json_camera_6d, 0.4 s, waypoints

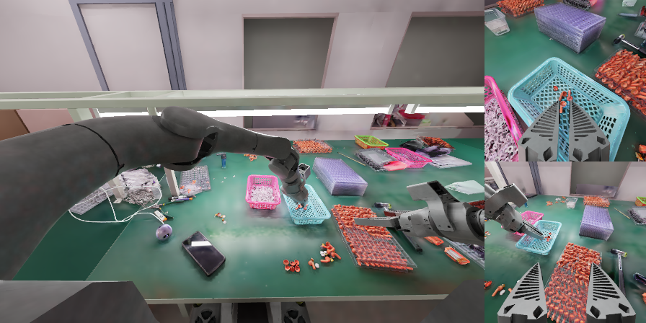R 448 192 564, -18 27 95, 97 -13 22, 118. L 268 194 757, 40 58 71, 67 34 -66, 23. Base. Camera 570, -1 -88 -47
{"right": {"position": [0.448, 0.192, 0.564], "rotation": [-0.184, -0.953, 0.239, 0.966, -0.131, 0.221], "gripper": 0.118}, "left": {"position": [0.268, 0.194, 0.757], "rotation": [0.624, -0.740, 0.251, 0.670, 0.341, -0.660], "gripper": 0.023}, "base": [0.000, 0.000, 0.000]}

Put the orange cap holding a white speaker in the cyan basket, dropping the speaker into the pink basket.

{"right": {"position": [0.448, 0.192, 0.564], "rotation": [-0.184, -0.953, 0.241, 0.966, -0.130, 0.222], "gripper": 0.118}, "left": {"position": [0.233, 0.163, 0.717], "rotation": [0.671, -0.712, 0.207, 0.608, 0.369, -0.703], "gripper": 0.025}, "base": [0.000, 0.000, 0.000]}
